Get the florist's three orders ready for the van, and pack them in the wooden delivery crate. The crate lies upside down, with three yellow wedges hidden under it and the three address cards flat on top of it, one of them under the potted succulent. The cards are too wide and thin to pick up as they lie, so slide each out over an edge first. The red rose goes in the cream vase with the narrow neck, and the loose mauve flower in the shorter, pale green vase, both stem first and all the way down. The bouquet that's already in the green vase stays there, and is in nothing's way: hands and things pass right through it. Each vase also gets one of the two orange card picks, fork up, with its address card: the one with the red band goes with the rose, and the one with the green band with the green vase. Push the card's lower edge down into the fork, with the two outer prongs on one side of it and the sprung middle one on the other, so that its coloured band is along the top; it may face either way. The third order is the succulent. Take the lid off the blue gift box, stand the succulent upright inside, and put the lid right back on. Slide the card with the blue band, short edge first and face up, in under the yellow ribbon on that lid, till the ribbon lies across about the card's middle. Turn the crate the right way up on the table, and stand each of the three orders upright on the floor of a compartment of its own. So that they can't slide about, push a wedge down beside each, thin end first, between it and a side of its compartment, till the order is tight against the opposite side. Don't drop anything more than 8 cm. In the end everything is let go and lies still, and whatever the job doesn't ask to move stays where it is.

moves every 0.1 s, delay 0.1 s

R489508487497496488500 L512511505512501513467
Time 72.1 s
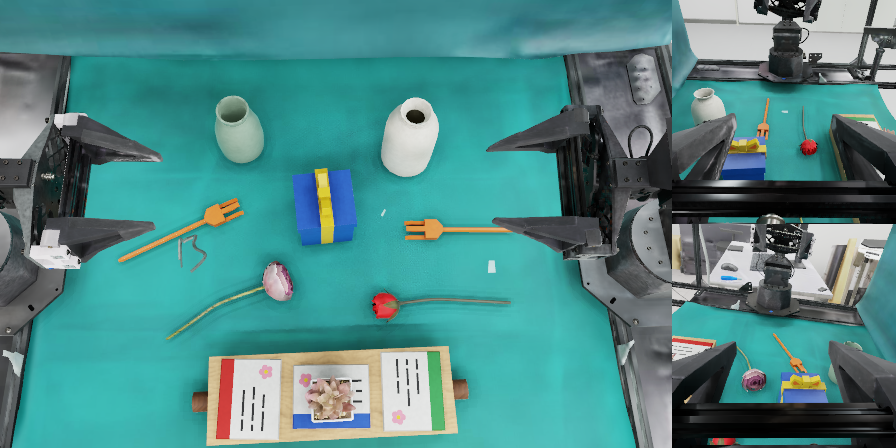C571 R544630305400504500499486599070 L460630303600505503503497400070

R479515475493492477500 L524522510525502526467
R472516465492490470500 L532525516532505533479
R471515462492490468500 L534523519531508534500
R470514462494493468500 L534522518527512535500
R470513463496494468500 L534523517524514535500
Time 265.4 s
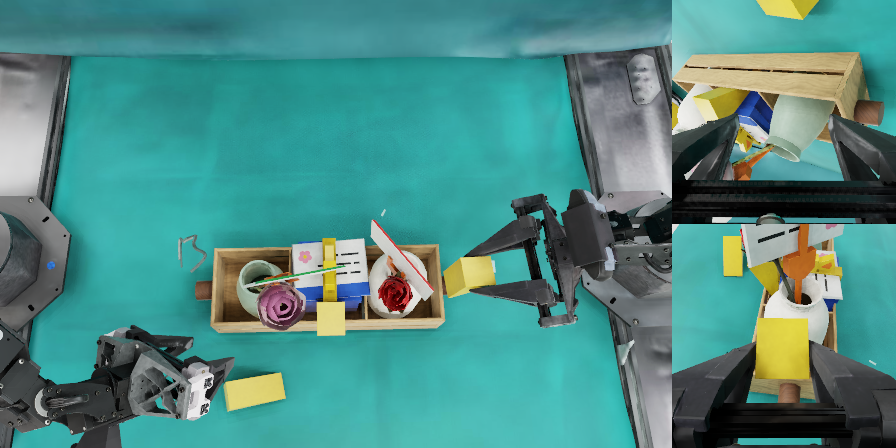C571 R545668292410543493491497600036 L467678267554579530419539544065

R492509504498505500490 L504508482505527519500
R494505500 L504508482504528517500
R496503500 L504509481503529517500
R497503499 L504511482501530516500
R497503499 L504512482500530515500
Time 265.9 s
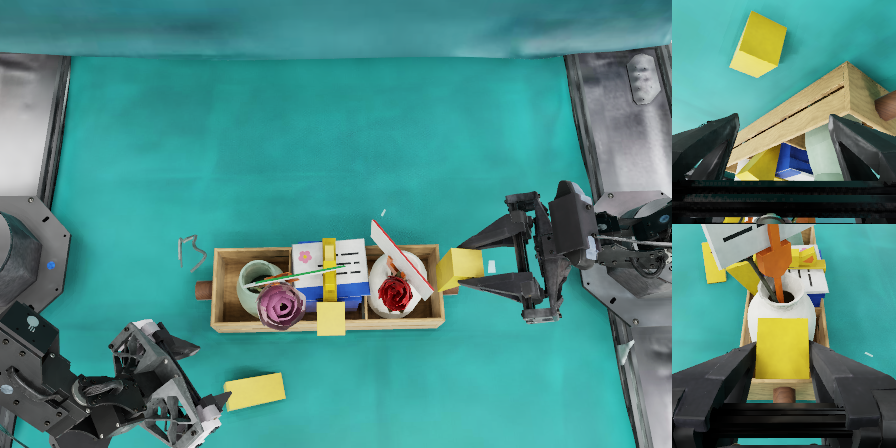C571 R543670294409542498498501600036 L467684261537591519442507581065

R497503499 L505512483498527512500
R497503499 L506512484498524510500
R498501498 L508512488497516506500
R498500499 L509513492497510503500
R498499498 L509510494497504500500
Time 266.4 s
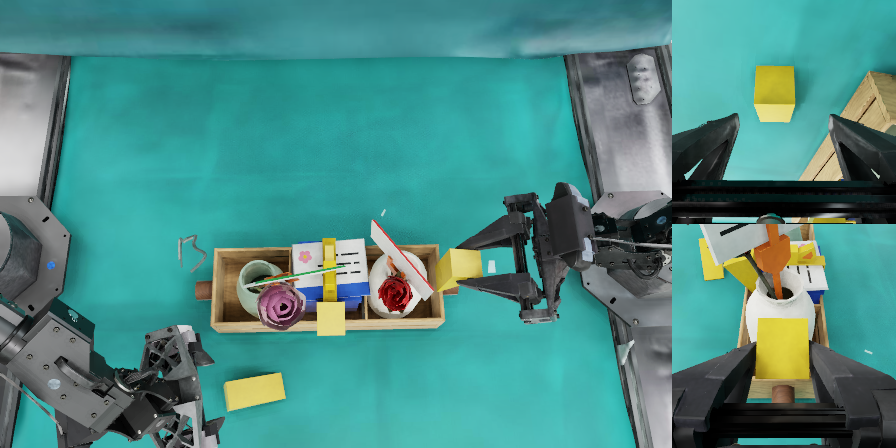C571 R543671294410543498498501600036 L467691257524597508476497597065

R498498499 L509507496497501499500
L507503496
L507500497
L506498497
L506498498
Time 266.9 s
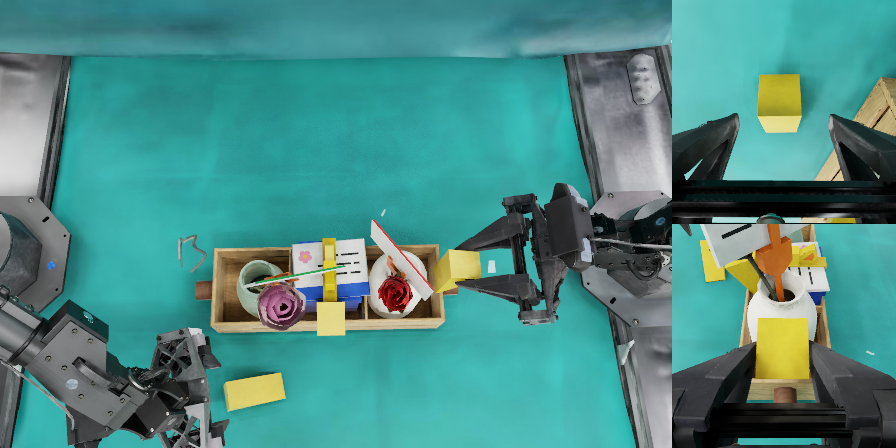C571 R543671294410543498498501600036 L467694256523597507479498598065

L506497497
L506497497
L504497498
L503498498
L502499499
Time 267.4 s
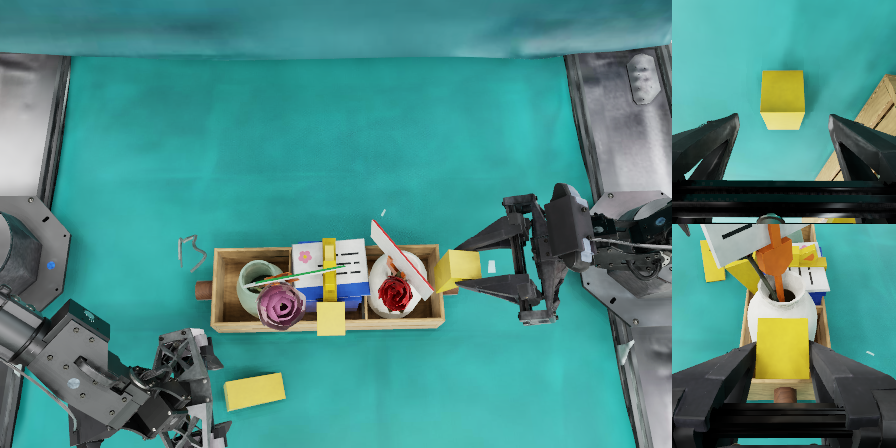C571 R543671294410543498498501600036 L468694256524597506479500598065

L502498499
hold
hold
hold
R499508500 L503512501500500500489
R498515500501501499490 L506523502500500500489
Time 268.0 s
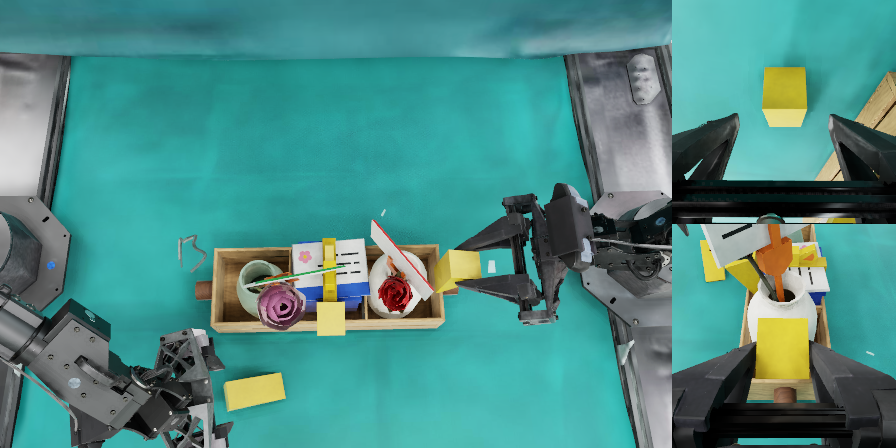C571 R542671294410543498498501600036 L469694255525597505479500598063

R498519501 L507527502500500500493
R499519501 L506525503
R499518501 L502519502
R499518502 L502513502
R499518502 L500508502
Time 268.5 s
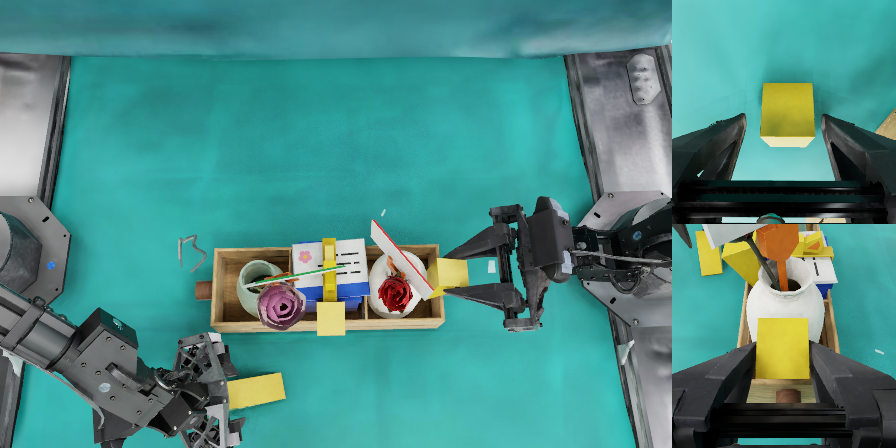C571 R540677293410543498498500600036 L472703255525597504480501598055

R499518504 L499505502
R499516505 L498503501
R500514506 L498503502
R500511505 L498502501
R502510505 L498501501
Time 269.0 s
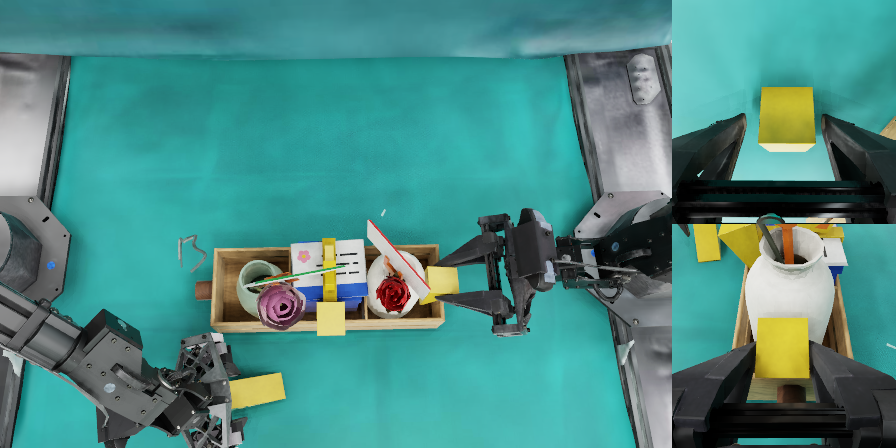C571 R538684292410544498497500600036 L472704256525597505480501598055

R503507504 L498502501
R504505505 L498501501
R504504505 L498501501
R504504504 L498501501
R504504504 L498501501
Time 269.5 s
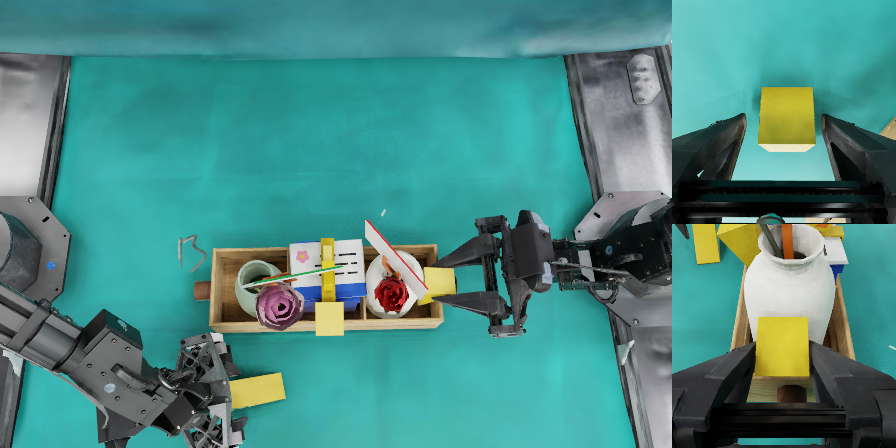C571 R538685292409542498498500600036 L472704256525597505479501598055

R504504504 L498501501
R504504504
R505504505
R504504504
R504505504
R505504505500502497490
R505504505500501497490
R504504505
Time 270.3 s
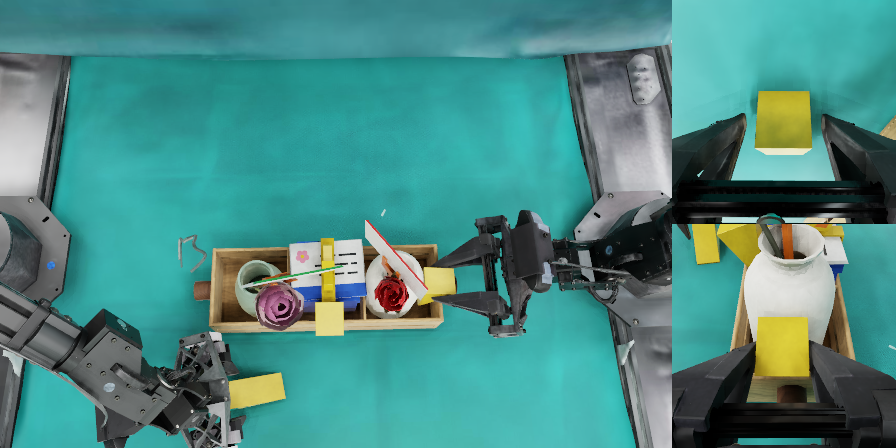C571 R538685292410543498498500600036 L472704256525597505479500598055

R504504504
R504504504
R505505504
R503504504
R503503503
R503503504
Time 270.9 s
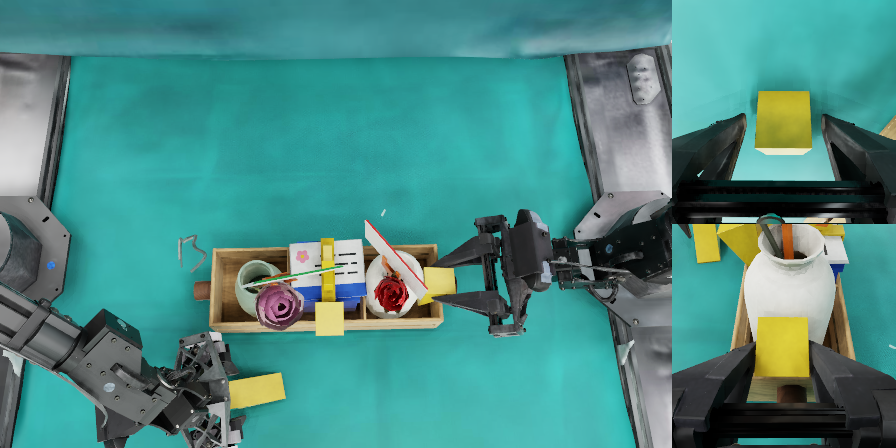C571 R538685292410543497497500600036 L472704256525597505479500598055

R503502503
R503503503
R503502503
R503503503
R503502502
R502502503
R503503503
R503502503
R502502502
R502502502
R502502503
R502502502
R502502502500501499519 L500500500500500500470
R502502502501501500519 L500500500500500500470
R500500501500501501513 L501499500500500500483
R496494495500499503500 L501499500500500500489
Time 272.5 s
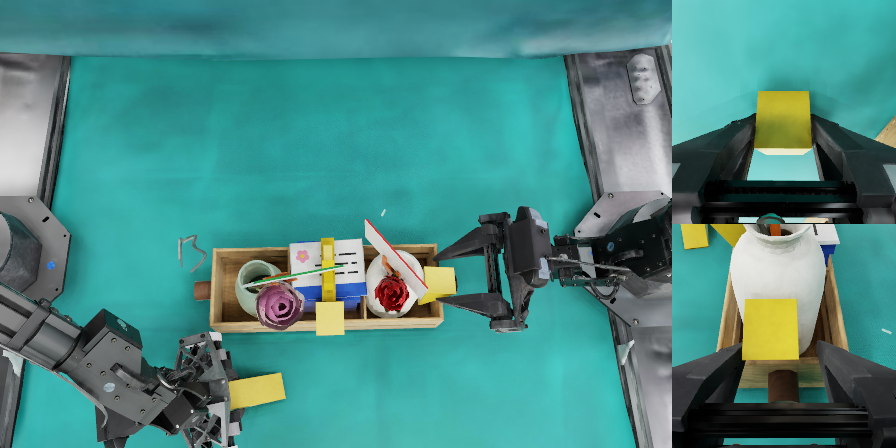C571 R540688295412547500500500600053 L472704256525597505479500598036

R496494496500499503500 L500500500500500500489
R496495495 L501499500500500499489
R497495495
R497497496
R498498497
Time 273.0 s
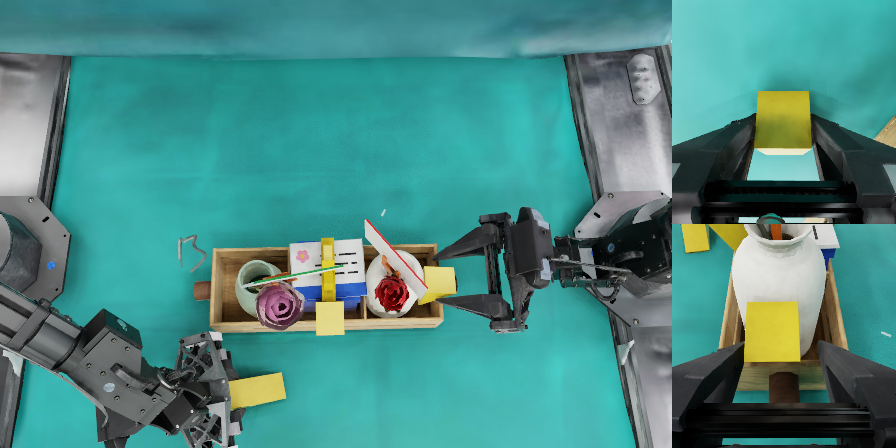C571 R539687294411545500500499600053 L472704256525597505479500598036

R507489498
R518481498
R525477501 L499484500
R528478503500501499500 L500468501
R524479503 L496458504494492499490
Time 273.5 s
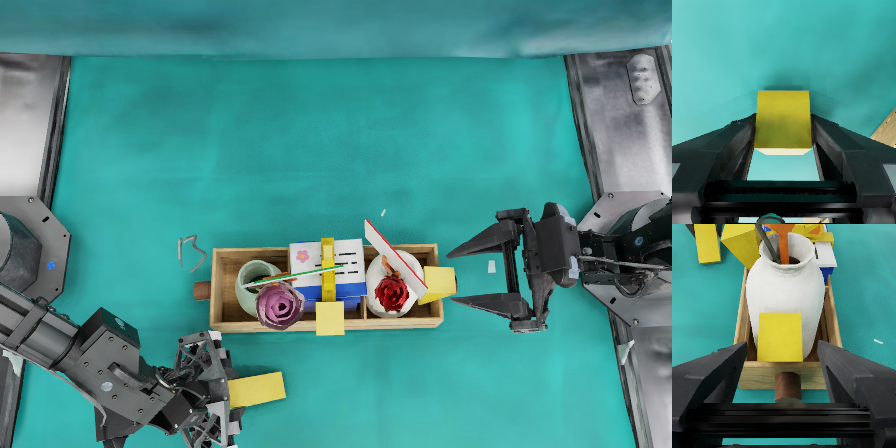C571 R544678294409542500499498600053 L472702257525597506479500598036

R521480499497500497500 L495455506487485497490
R516481499497500496500 L490459515479473495490
R512479499496501497500 L485465522473465494490
R507481497496501499500 L484470525469460493490
R504484495495500500500 L484472524467458492490
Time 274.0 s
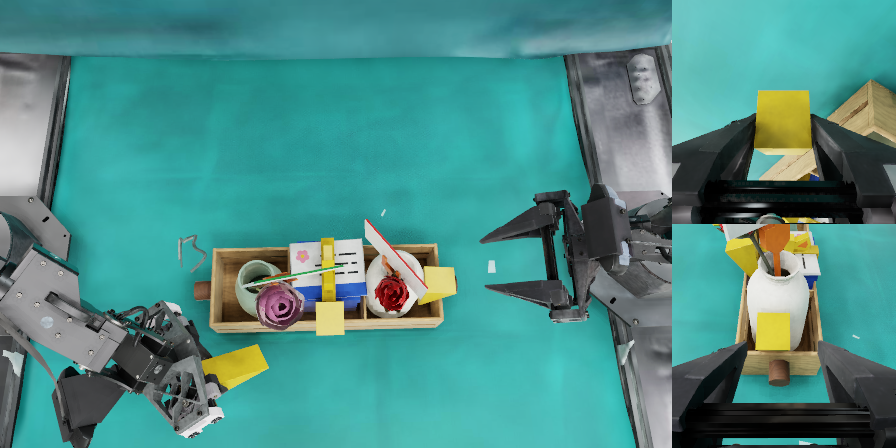C571 R552668295410544501499497600053 L467684262533594489449527581036

R502491496497500499500 L487475523466458492490
R499495497 L490477522466458492490
R498497496 L493480522465458493490
R498498497 L494482523465459493490
R498498497 L497485523464459494490
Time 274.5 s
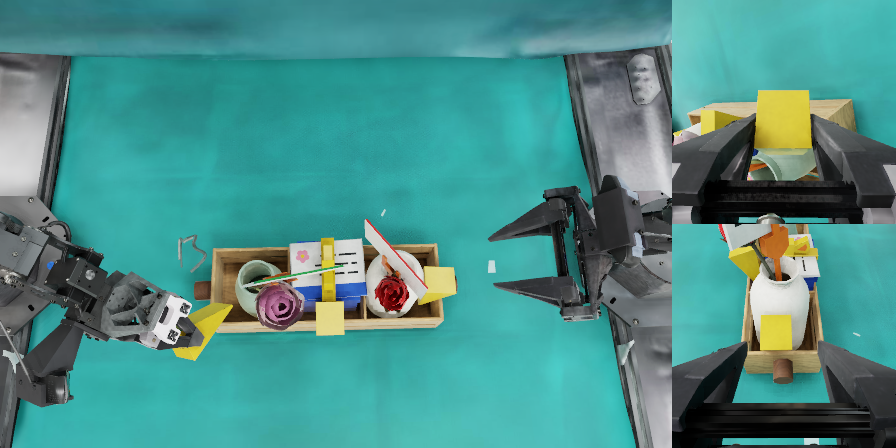C571 R553665295411545500500500600053 L461671272558577473423563512036

R498498497 L499487524463459494490
R498499498 L502490524462459495490
R498500498 L505492524462459496490
L508496524462460498490
L511499525462461499490
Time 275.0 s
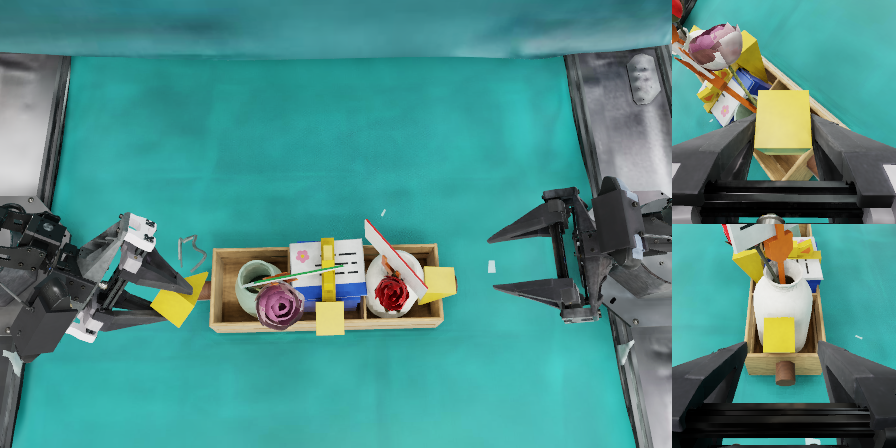C571 R553665294411545499499499600053 L461665282581554478447552433036

L515504523463461501490
L518508522465462502490
L516514516474470502490
L514516511482478502490
L511513505492489501490
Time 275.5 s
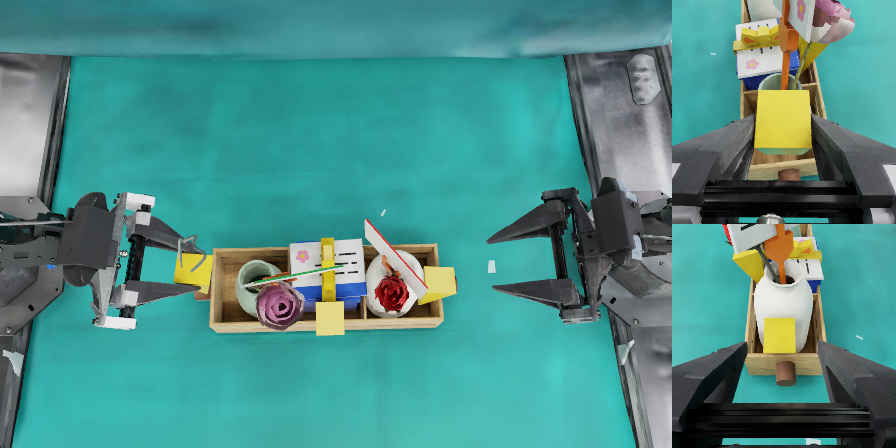C571 R553665294411545499499499600053 L465667291588547499496505400036

L508511501498496500490
L507507499
L504505499
L503505499
L503504499
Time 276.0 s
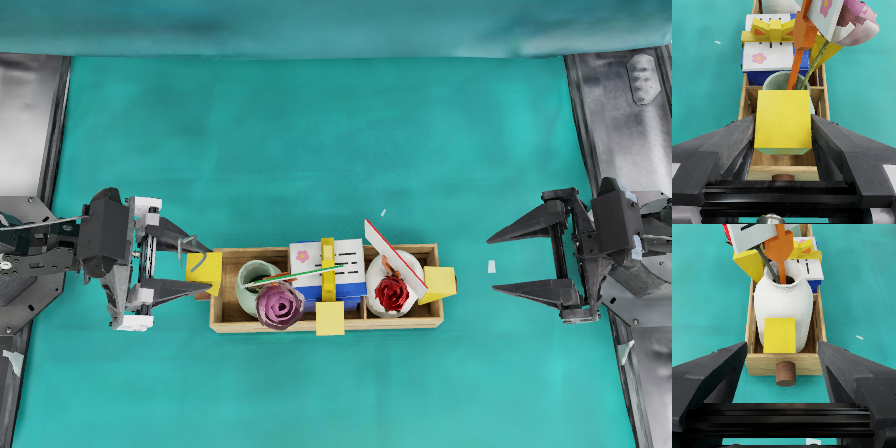C571 R553665294411545499499499600053 L467669292588547503504499400036

L502504499
L502503500
L502502500
hold
hold
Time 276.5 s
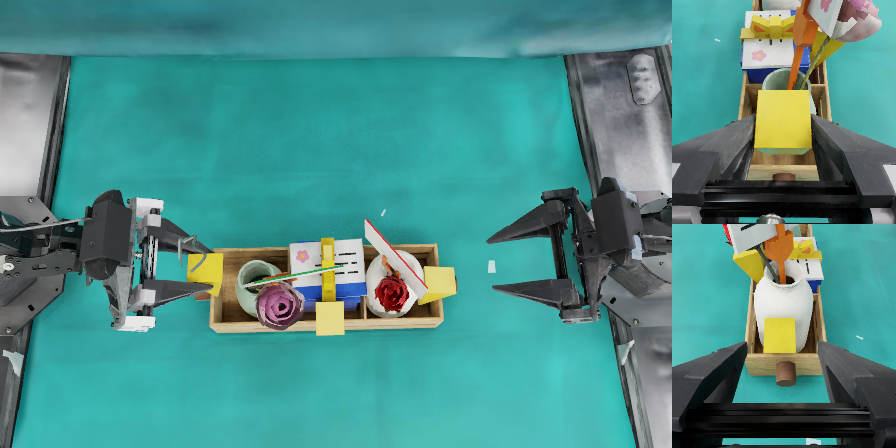C571 R553665294411545499499499600054 L467671292588548503503500400036

L502499499
L502498499
L501498499
hold
hold
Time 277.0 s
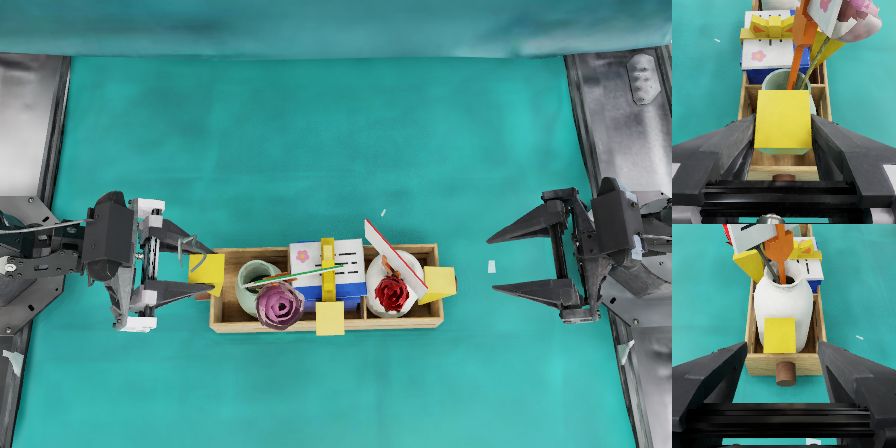C571 R553665294411545499499499600054 L468671292588548503503501400036

L500507500
L502514500
L501520501
L499522501
L497522502
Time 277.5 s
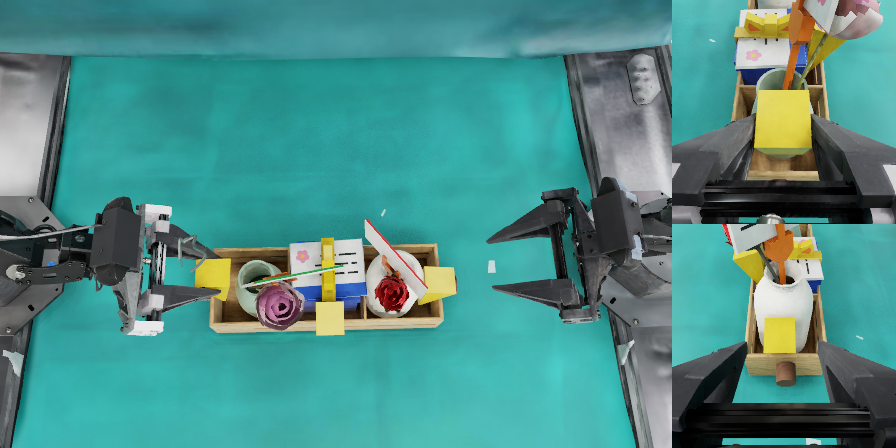C571 R553665294411545499499499600054 L469674291588547502503500400036

L497522502
L496521503
L497520503
L497520504
L496520504
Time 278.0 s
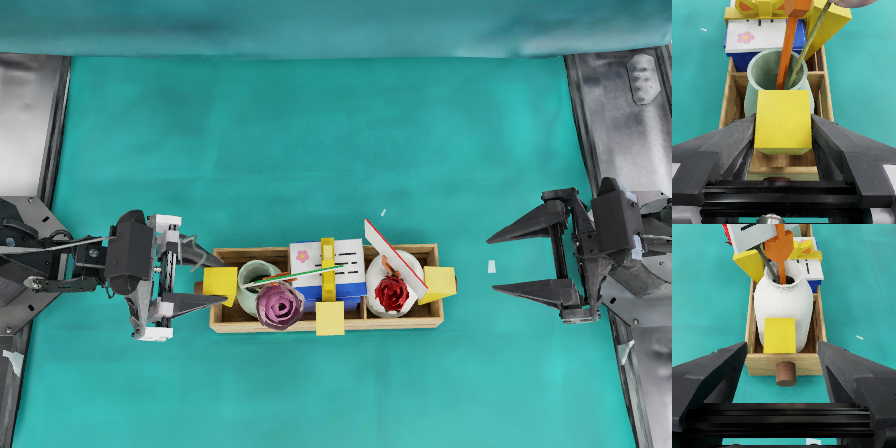C571 R553665294411545499499499600054 L470681291589546502502500400036

L495520505
L496519505
L496516505
L495515505
L495510505
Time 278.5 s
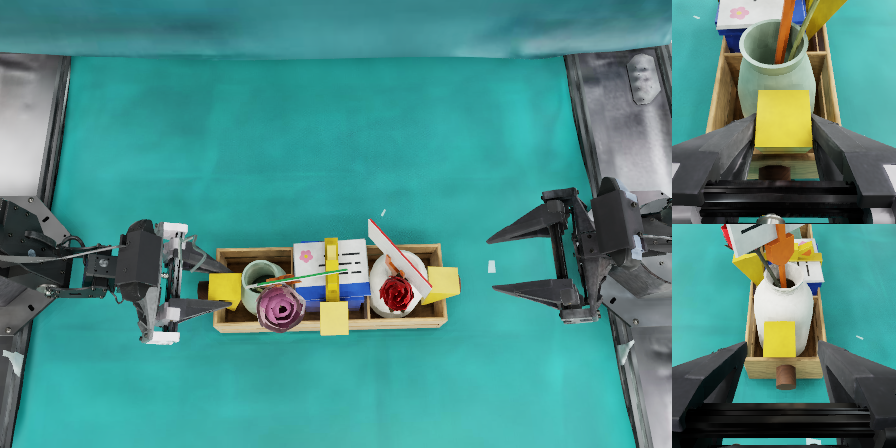C571 R553665294411545499499499600054 L471687290589546501501500400036

L495507506
L494506506
L494506505500498503490
L494506505500498503490
L493507505500499503490
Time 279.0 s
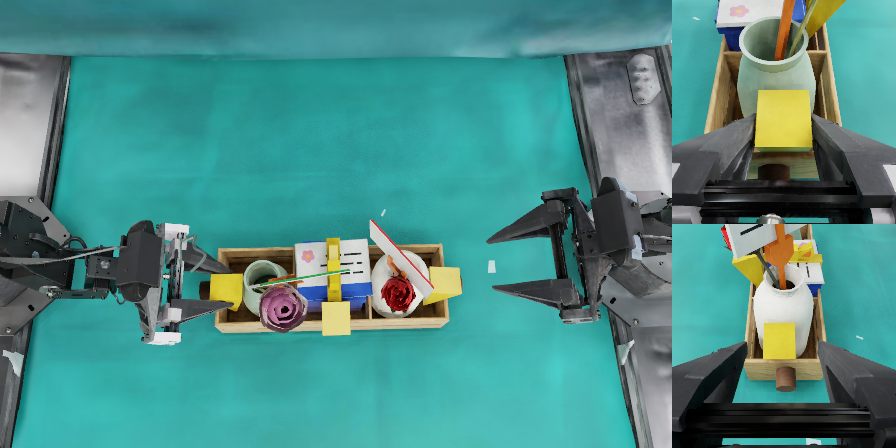C571 R552665294411545499499500600054 L471688290589545501502500400036

L494507505
L494506505
L495506504
L494506505
L495505505
L495505505
L495505505
L495506505
L495505505
L495505505
L495505505
L495505505
L495505505
L495505505
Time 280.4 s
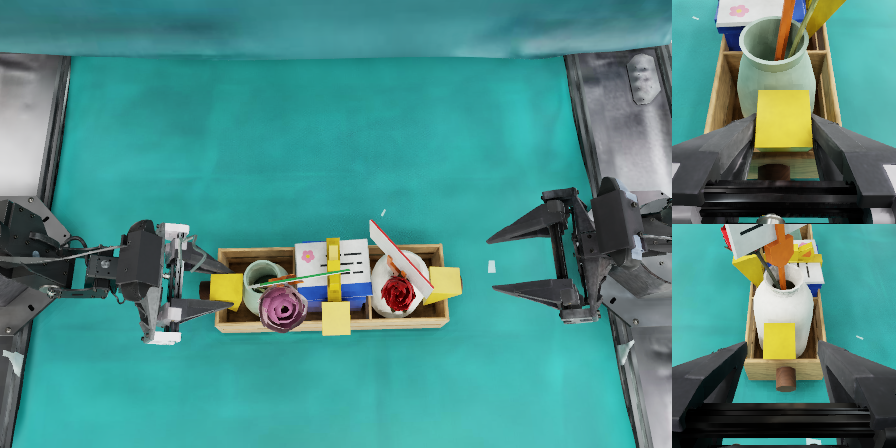C571 R552665294411545499499500600054 L471688291589545501501500400036

L495505504
L495505504
L495505504500498502519
L495505504500498502519
L497502502500499501514
L501498500
L501497499
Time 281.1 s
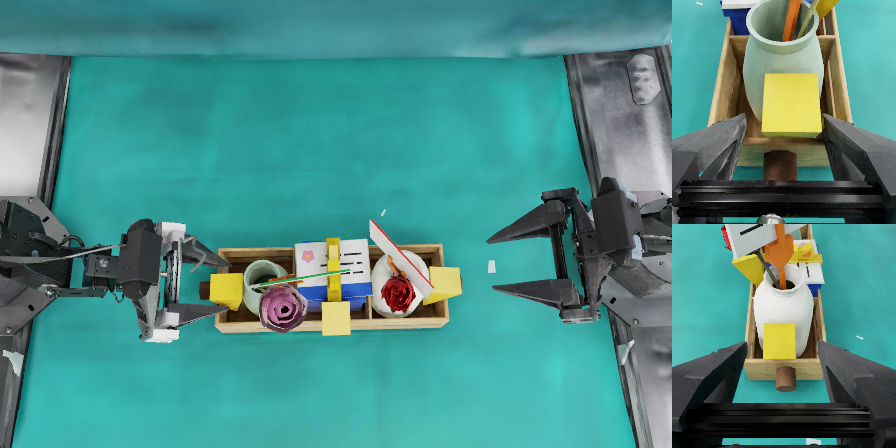C571 R552665294411545499499500600054 L469690292588548503503500400054

L501498499
L501498499
hold
L501498499
L490489499
L480479499
L475473498
L475472498500500499500
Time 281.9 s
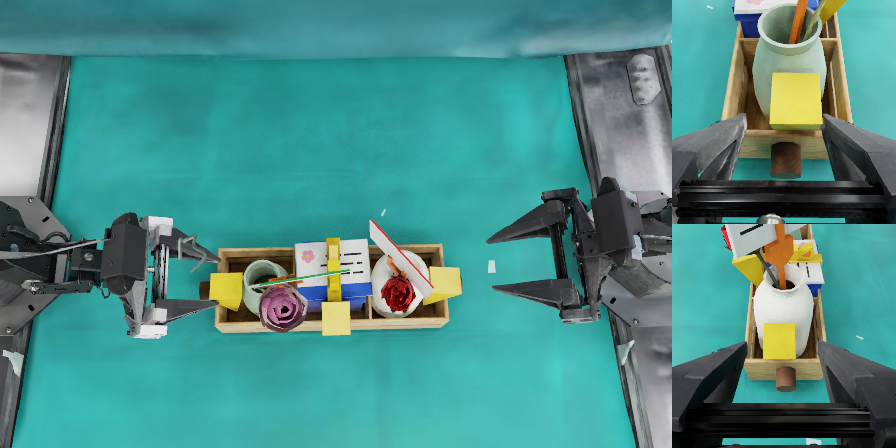C571 R552665294411545499499500600054 L465685293588548504504501400054

L479470497
L482469495498501501500
L488473494496501501500
L492478494496500501500
L497482494496500500500
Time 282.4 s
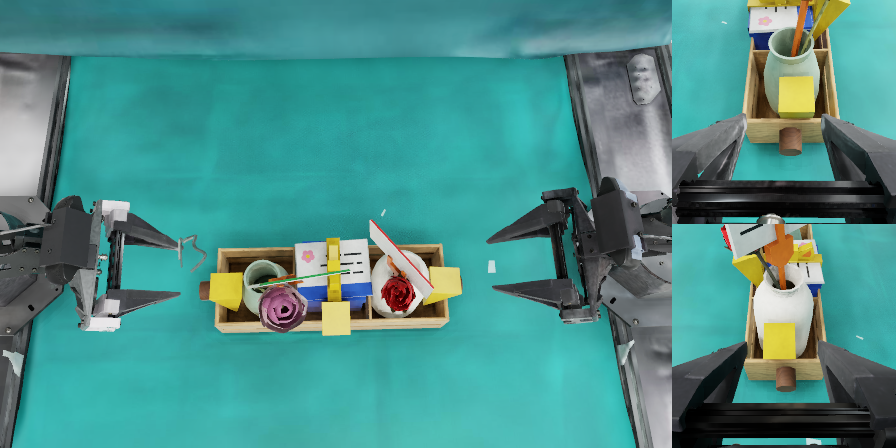C571 R552665294411545499499500600054 L456672293588547505504503400054

L500485493496501500500
L503489494
L505492494
L505493494
L505494495
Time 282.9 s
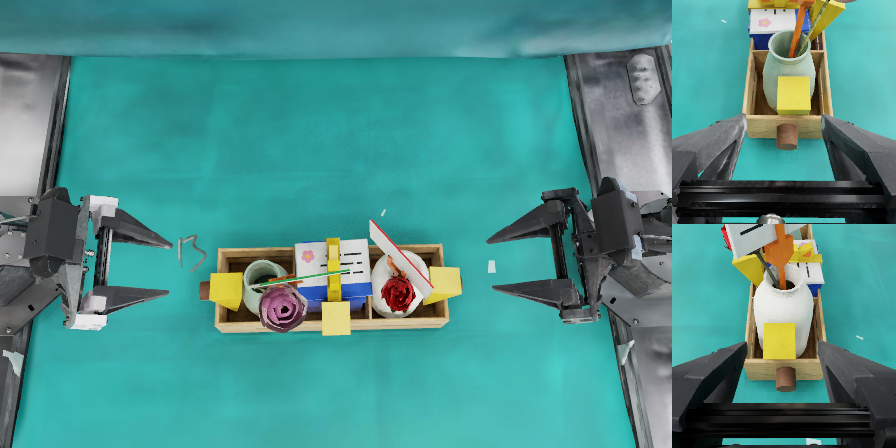C571 R552665294411545499499500600054 L454669293587548503504500400054

L505494496
L506494495
L504496496
L502499497
L501501498
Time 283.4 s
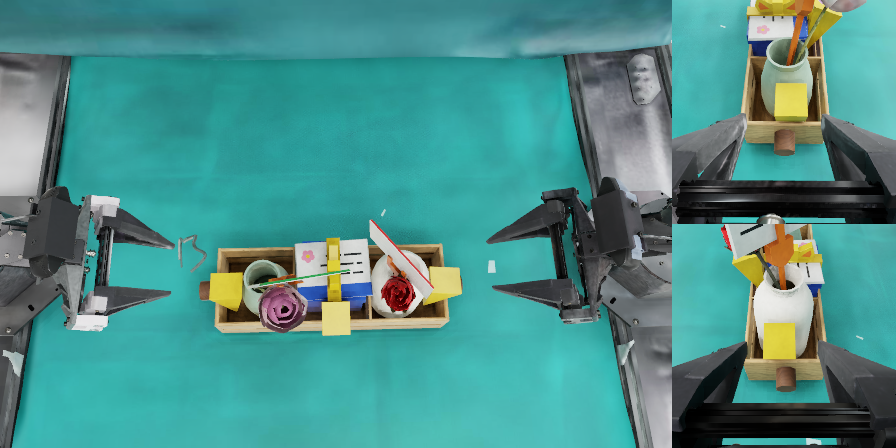C571 R552665294411545499499500600054 L455668292588547503504500400054

hold
hold
hold
hold
hold
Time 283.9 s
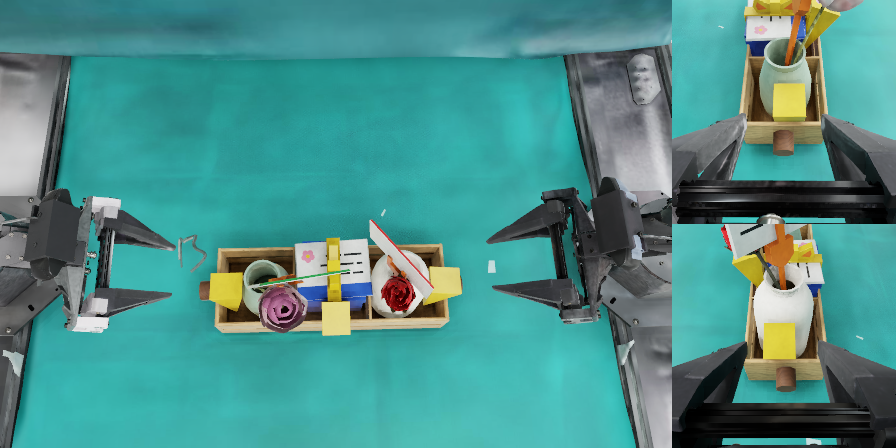C571 R552665294411545499499500600054 L456668292588548503503500400054

hold
hold
hold
hold
hold
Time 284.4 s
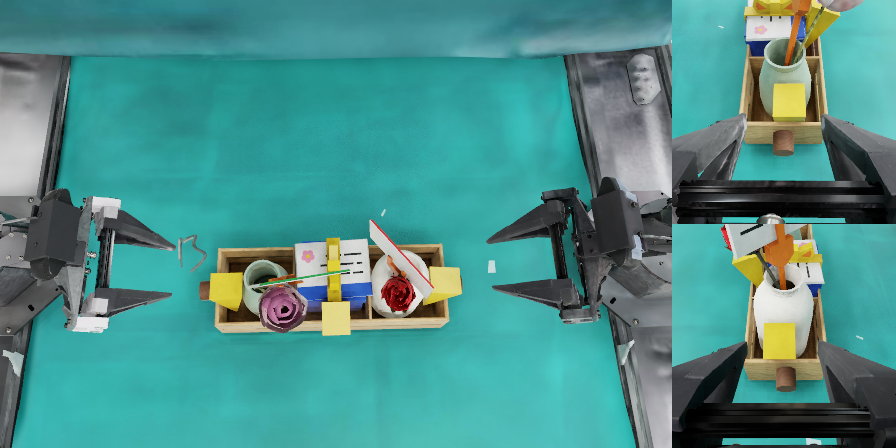C571 R552665294411545499499500600054 L456668292588548503503500400054

hold
hold
hold
hold
hold
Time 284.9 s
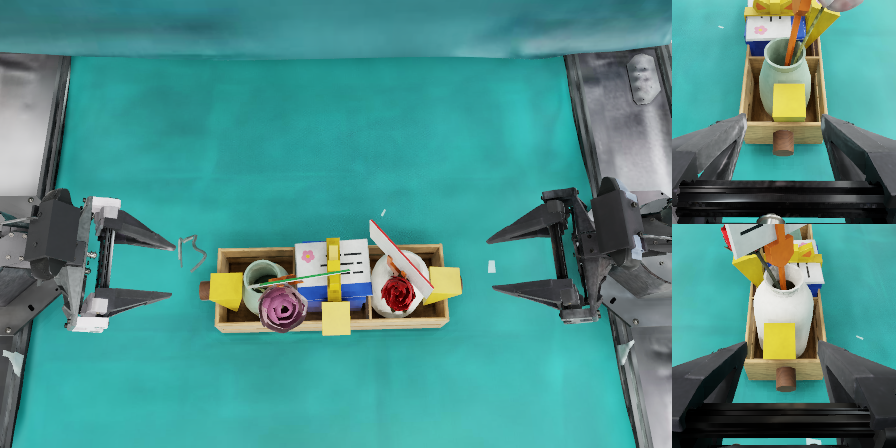C571 R552665294411545499499500600054 L456668292588548503503500400054

done
